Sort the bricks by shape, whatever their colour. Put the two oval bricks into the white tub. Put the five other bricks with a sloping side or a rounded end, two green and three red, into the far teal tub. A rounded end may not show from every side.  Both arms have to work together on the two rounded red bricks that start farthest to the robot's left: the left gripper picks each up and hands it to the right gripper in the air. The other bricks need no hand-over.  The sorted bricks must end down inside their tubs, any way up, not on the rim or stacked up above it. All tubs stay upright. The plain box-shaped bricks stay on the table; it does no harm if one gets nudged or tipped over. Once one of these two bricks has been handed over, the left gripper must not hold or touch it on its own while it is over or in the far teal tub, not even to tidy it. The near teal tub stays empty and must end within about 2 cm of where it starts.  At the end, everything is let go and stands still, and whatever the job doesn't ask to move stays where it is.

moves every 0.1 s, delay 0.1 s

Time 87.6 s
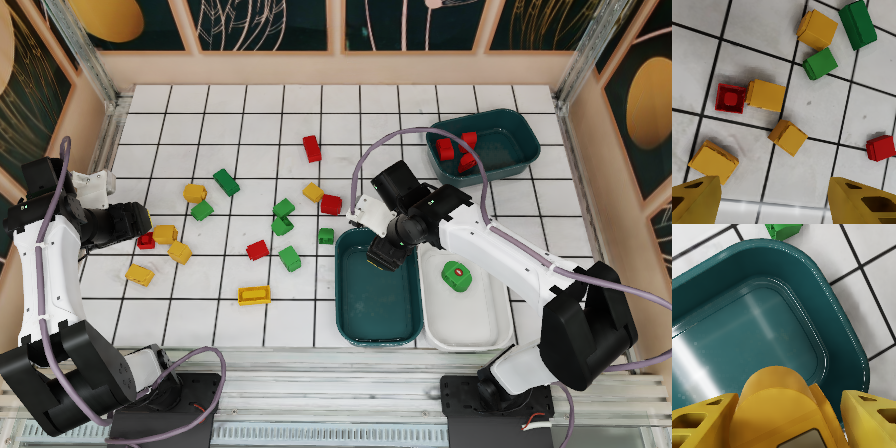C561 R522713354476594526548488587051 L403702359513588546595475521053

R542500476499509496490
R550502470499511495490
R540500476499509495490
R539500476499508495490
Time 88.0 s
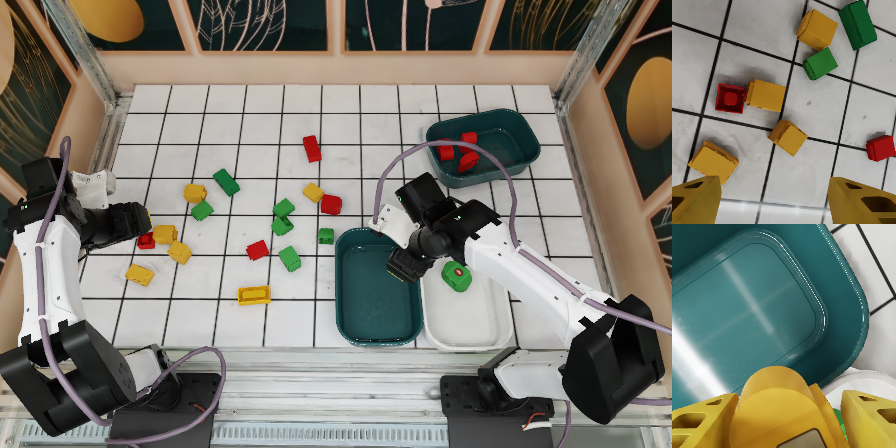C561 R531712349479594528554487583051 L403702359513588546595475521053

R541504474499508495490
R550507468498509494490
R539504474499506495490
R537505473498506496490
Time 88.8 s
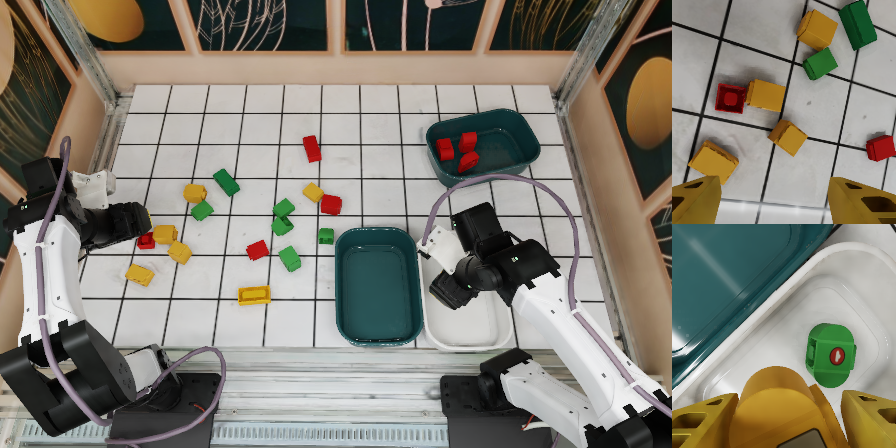C561 R551712337485593534567484573050 L403702359513588546595475521053

R524538480499507498490
R512538488499505498490
R504533498501503498490
R503527503503504498490
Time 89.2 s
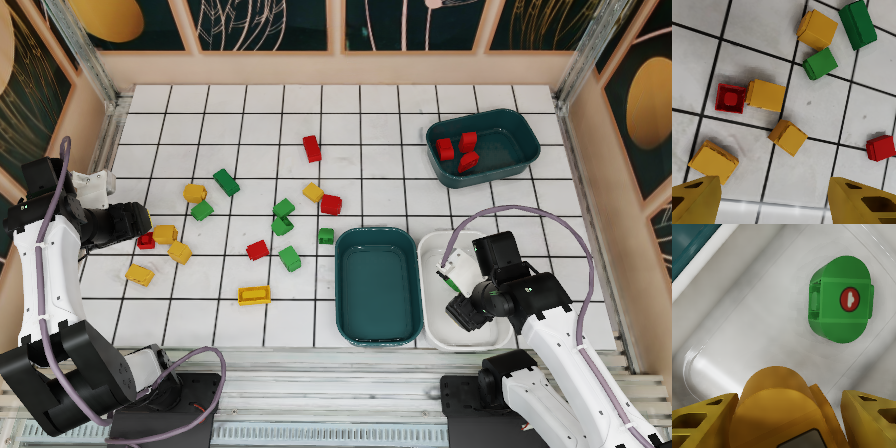C561 R559723330489594533572485568050 L403702359513588546595475521053

R502517505504504498490
R502513506504503498490
R502512506503503498490
R503514504502503498490
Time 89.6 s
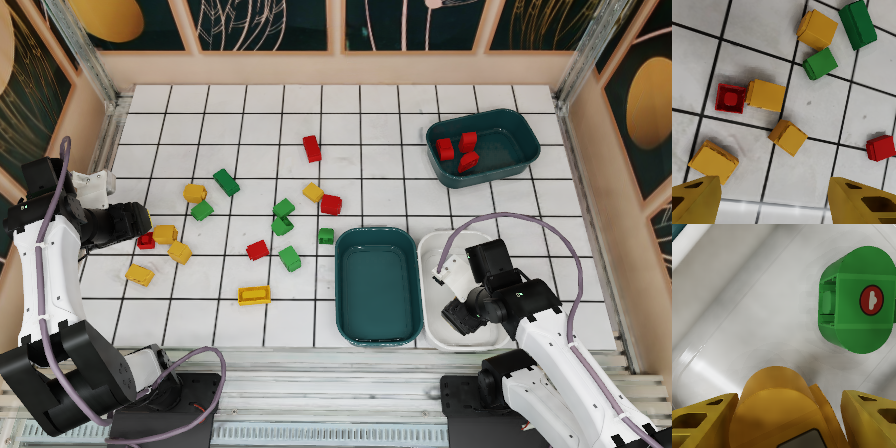C561 R558728331489594534572484567050 L403702359513588546595475521053

R503514502502502498490
R503512502502502498490
R503509502502502499490
R504506501502502499490
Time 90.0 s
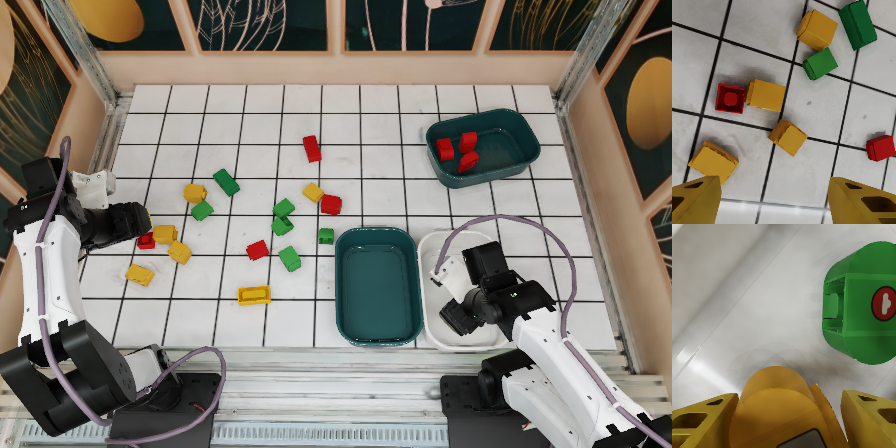C561 R558732332490594534572484567050 L403702359513588546595475521053

R504505500502502499490
R503501502502502499517
R502498503503501499517
R503498503503502499515
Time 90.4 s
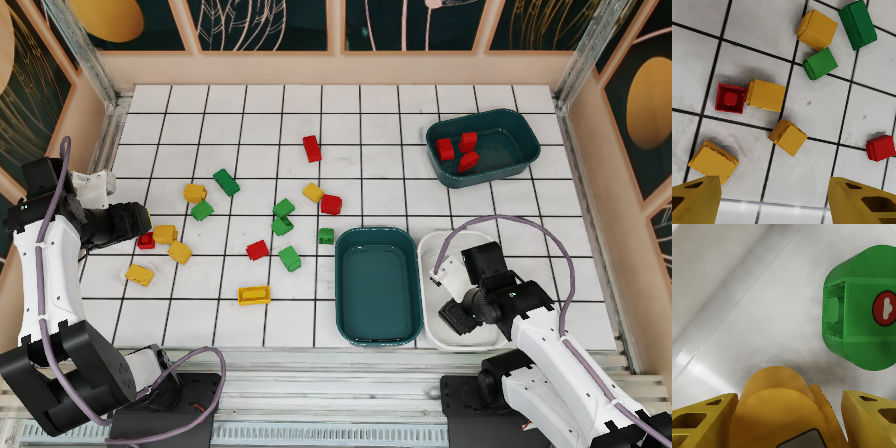C561 R558732332490593534573484567058 L403702359513588546595475521053

R503498503503502499500
R503498503503502499500
R503498502503502499500
R504498502502502499500
R504499502502502499500
R503499502502502499500
R502498501502501499500
R503499501502501499500
R503499502502502499500
R503498502502502499500
R503499501502501499500
R503498502502502499500
R503482498501499500500
R502466494501496501500
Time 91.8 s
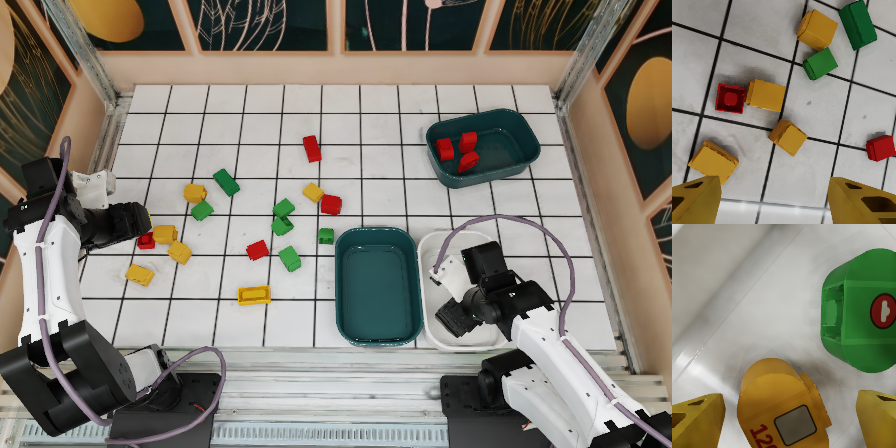C561 R558732333489593535573483567066 L403702359513588546595475521053

R501448492500489501500
R500440487498482502500
R489455491497480501500
R478472496496480500500
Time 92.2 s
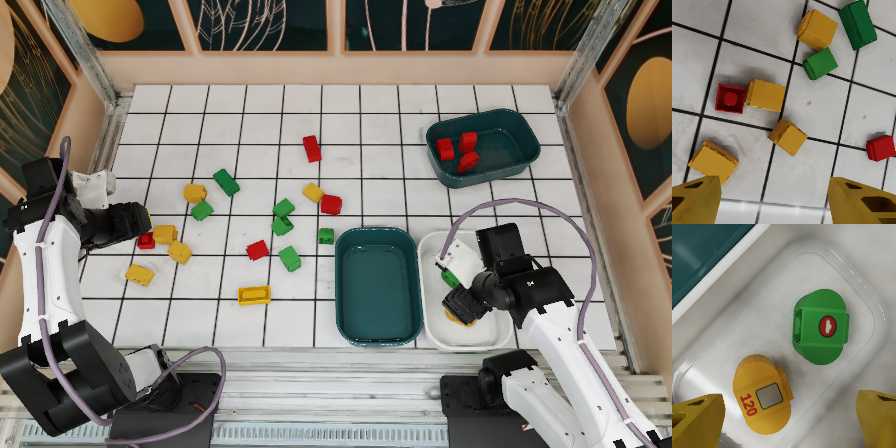C561 R558715336485591539568480571066 L403702359513588546595475521053

R476489498496484499500
R471495503497485499500
R468494510500486500500
R463491516502485501500
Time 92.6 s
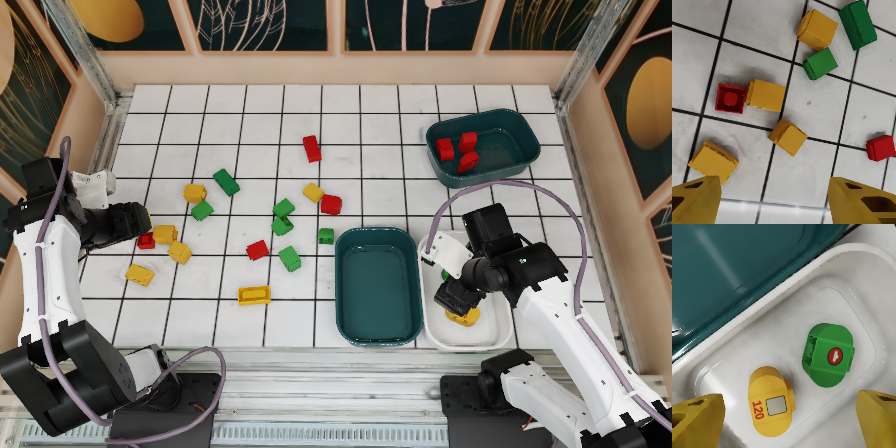C561 R550712337481593530553484583066 L403702359513588546595475521053

R460489521504485502496
R457489521505484504500
R459490519505484504500
R458492519505483505500
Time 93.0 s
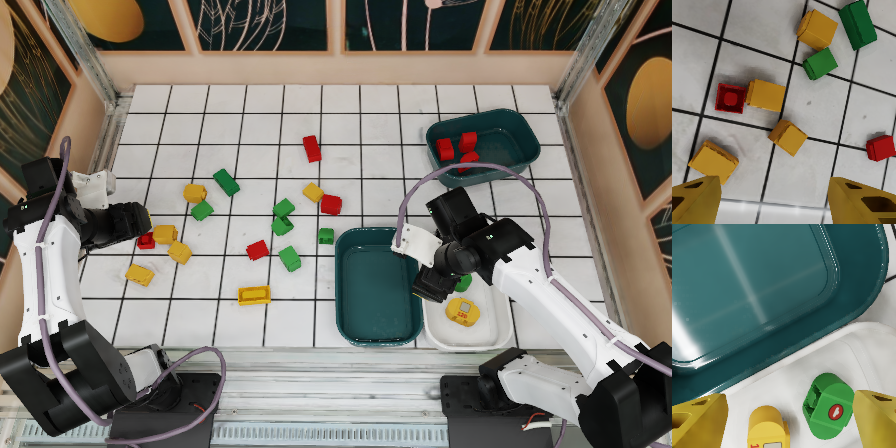C561 R538712342477594526539485591063 L403702359513588546595475521053

R456492520505483505500
R455492520504483505500
R453492520504482505494
R453492520504482505494
